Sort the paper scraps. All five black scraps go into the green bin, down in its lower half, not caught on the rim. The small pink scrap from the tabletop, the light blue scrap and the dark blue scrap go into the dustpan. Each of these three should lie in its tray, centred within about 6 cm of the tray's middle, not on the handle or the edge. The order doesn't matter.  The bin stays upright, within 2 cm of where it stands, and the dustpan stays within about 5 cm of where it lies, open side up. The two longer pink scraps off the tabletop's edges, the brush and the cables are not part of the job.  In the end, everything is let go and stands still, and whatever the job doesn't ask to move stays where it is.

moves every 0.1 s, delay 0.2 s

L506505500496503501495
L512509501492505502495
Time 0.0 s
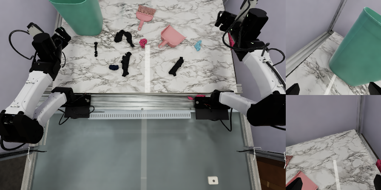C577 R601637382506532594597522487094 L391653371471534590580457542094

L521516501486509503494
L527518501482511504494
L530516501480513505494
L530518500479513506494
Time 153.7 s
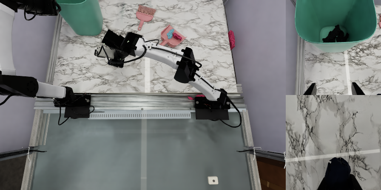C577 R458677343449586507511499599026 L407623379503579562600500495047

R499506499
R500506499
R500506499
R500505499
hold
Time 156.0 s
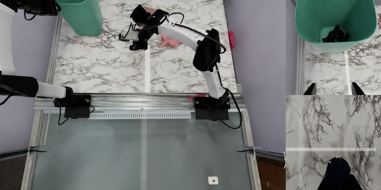C577 R491674367451587501500499600026 L407623379503579562600500495047

R542501507497492499500
R531499504497493500500
R534499506497494500500
R535502504496493500500
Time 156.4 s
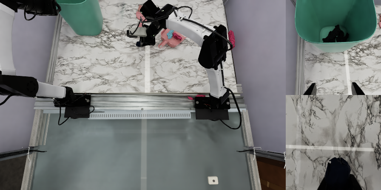C577 R501674373451587501497498600026 L407623379503579562600500495047

R541504504496492499500
R532503500496493499500
R535503502496494499500
R536504500496493500500
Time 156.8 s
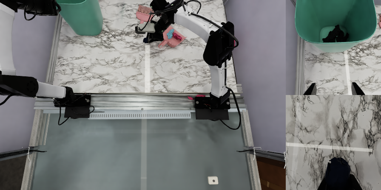C577 R511675379451587500493497600026 L407623379503579562600500495047

R541506501495492500500
R532505498495493500500
R534506500495494500500
R534509498495493500500
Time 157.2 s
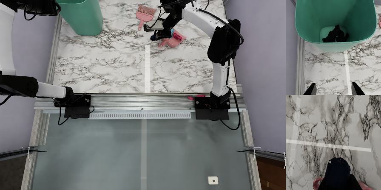C577 R522675384451587499490496599026 L407623379503579562600500495047

R538513498495493501500
R530511495494494501500
R533512498494494501500
R532512498495493501500
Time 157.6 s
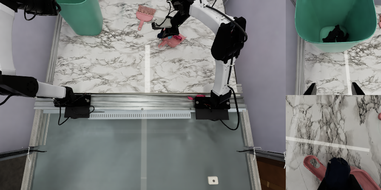C577 R533678388451587498486495599026 L407623379503579562600500495047

R534515499494493501500
R528516496493494501500
R520525493492495500500
R510533488491496500500
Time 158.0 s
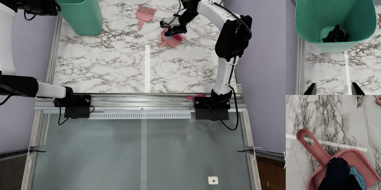C577 R543678392450587499483492598026 L407623379503579562600500495047

R504538486491496500500
R503539486490497500500
R502534489492498501500
R500530490492498501500
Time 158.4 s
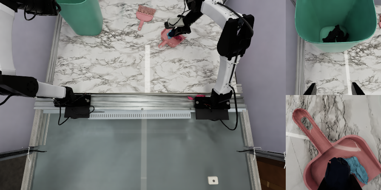C577 R546683392451587496480493598026 L407623379503579562600500495047

R500527489492499501500
R500526490492499501500
R500527489492500501500
R500528488491500501500
